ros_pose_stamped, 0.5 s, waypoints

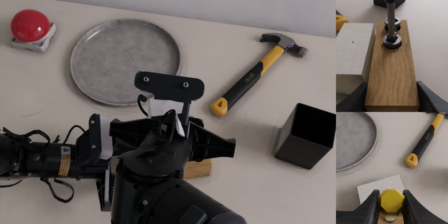R 339 -23 182, 72 -3 -69, -2 -100 3, 24. L 312 41 43, 30 -83 -48, -94 -34 1, 48. Camera 92 -52 632, 50 9 -86, 19 -98 0
right_pose: {position: {x: 0.3387, y: -0.0232, z: 0.1822}, orientation: {x: 0.920, y: -0.003, z: 0.391, w: 0.015}}
right_gripper: {position: 0.0238}
left_pose: {position: {x: 0.3123, y: 0.0409, z: 0.0433}, orientation: {x: 0.707, y: -0.490, z: 0.415, w: 0.296}}
left_gripper: {position: 0.0482}

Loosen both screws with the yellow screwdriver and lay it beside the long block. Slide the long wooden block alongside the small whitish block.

right_pose: {position: {x: 0.3392, y: -0.0206, z: 0.1824}, orientation: {x: 0.877, y: 0.285, z: 0.369, w: -0.111}}
right_gripper: {position: 0.0000}
left_pose: {position: {x: 0.3125, y: 0.0409, z: 0.0434}, orientation: {x: 0.709, y: -0.487, z: 0.415, w: 0.297}}
left_gripper: {position: 0.0050}
